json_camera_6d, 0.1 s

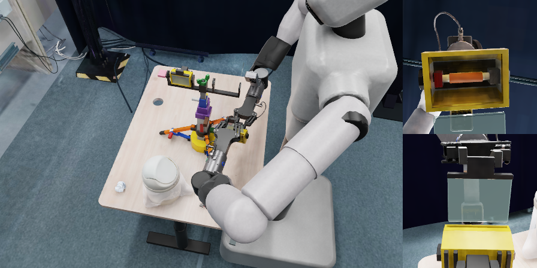R 144 -30 1174, -39 77 -50, -91 -21 37, 22. L 103 -42 1068, 35 -79 51, -92 -19 33, 25. Camera 1121, 0 -60 -80
{"right": {"position": [0.144, -0.030, 1.174], "rotation": [-0.177, -0.598, -0.782, -0.905, -0.213, 0.367], "gripper": 0.022}, "left": {"position": [0.103, -0.042, 1.068], "rotation": [0.159, 0.588, 0.793, -0.924, -0.194, 0.330], "gripper": 0.025}}

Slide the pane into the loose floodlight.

{"right": {"position": [0.144, -0.030, 1.174], "rotation": [-0.177, -0.598, -0.782, -0.906, -0.212, 0.367], "gripper": 0.010}, "left": {"position": [0.104, -0.041, 1.070], "rotation": [0.161, 0.587, 0.793, -0.923, -0.195, 0.332], "gripper": 0.014}}
